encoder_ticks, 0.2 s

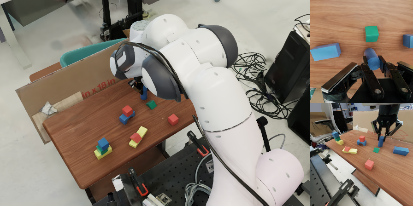R joints 6 41 -13 -106 15 146 -24, 633 -73 54, 0 0 -100, -14 99 0, 30. Camera -125 345 1146, 50 -31 -81, -53 -85 0
2116,2520,1899,845,2217,3712,1774,30

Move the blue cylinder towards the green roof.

2119,2516,1897,841,2215,3711,1777,5
